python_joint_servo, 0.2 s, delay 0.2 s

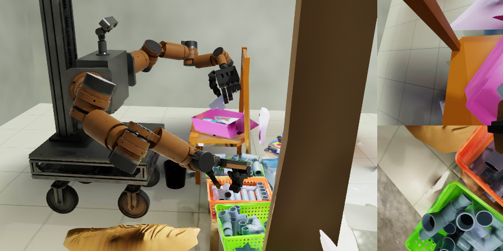R joints 155 -31 -9 71 -102 -17 -2, 576 -372 144, -16 -15 -98, -98 -6 17, 49, tips -94 -73 150, -103 -125 153, -78 -141 151, -37 -90 43, -19 -109 35. L joints -145 -31 -54 75 -116 -60 -111, 547 311 369, -4 38 -93, 77 -58 -27, 35, tips -96 74 149, -103 124 148, -67 126 146, -37 90 43, -18 109 35. Camera 568 -1835 973, -10 93 -34, 99 11 0
right.servo_j([2.712, -0.536, -0.156, 1.247, -1.778, -0.296, -0.029])
right.gripper.move(0.049)
right.move_thumb(-0.094, -0.073, 0.150)
right.move_index(-0.103, -0.125, 0.153)
right.move_middle(-0.078, -0.141, 0.151)
right.move_ring(-0.037, -0.090, 0.043)
right.move_little(-0.019, -0.109, 0.035)
left.servo_j([-2.538, -0.541, -0.949, 1.301, -2.029, -1.046, -1.943])
left.gripper.move(0.035)
left.move_thumb(-0.096, 0.074, 0.149)
left.move_index(-0.103, 0.124, 0.148)
left.move_middle(-0.067, 0.126, 0.146)
left.move_ring(-0.037, 0.090, 0.043)
left.move_little(-0.018, 0.109, 0.035)

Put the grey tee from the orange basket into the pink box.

right.servo_j([2.667, -0.551, -0.076, 1.229, -1.841, -0.263, 0.001])
right.gripper.move(0.048)
right.move_index(-0.102, -0.124, 0.152)
right.move_ring(-0.037, -0.091, 0.042)
left.servo_j([-2.481, -0.542, -0.953, 1.311, -2.050, -1.009, -1.888])
left.gripper.move(0.034)
left.move_thumb(-0.097, 0.074, 0.149)
left.move_index(-0.103, 0.124, 0.149)
left.move_middle(-0.068, 0.127, 0.146)
